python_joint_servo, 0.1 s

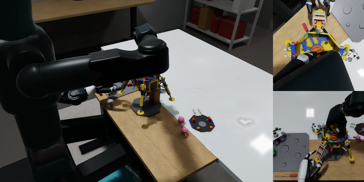R joints -93 -35 81 5 -10 -5 50, 464 -39 203, -11 8 -99, 64 77 -1, 4, tips -32 70 211, -23 93 205, -28 67 143, -46 80 131, -69 90 130. L joints -2 12 -42 -6 12 4 46, 386 32 119, 68 -70 21, 72 70 -1, 48, tips 4 59 219, 0 125 214, 16 74 153, 34 84 140, 58 94 142. Camera -34 -789 747, 42 69 -58, 85 -52 -1
right.servo_j([-1.627, -0.607, 1.407, 0.087, -0.181, -0.096, 0.880])
right.gripper.move(0.004)
right.move_thumb(-0.032, 0.070, 0.211)
right.move_index(-0.023, 0.093, 0.205)
right.move_middle(-0.028, 0.067, 0.143)
right.move_ring(-0.046, 0.080, 0.131)
right.move_little(-0.069, 0.090, 0.130)
left.servo_j([-0.043, 0.216, -0.740, -0.109, 0.216, 0.062, 0.803])
left.gripper.move(0.048)
left.move_thumb(0.004, 0.059, 0.219)
left.move_index(0.000, 0.125, 0.214)
left.move_middle(0.016, 0.074, 0.153)
left.move_ring(0.034, 0.084, 0.140)
left.move_little(0.058, 0.094, 0.142)

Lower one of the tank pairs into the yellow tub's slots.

right.servo_j([-1.610, -0.746, 1.342, 0.013, -0.093, -0.116, 0.852])
right.gripper.move(0.000)
right.move_thumb(-0.032, 0.069, 0.212)
left.servo_j([-0.004, 0.258, -0.737, -0.156, 0.215, 0.039, 0.805])
left.gripper.move(0.056)
left.move_index(0.000, 0.124, 0.214)
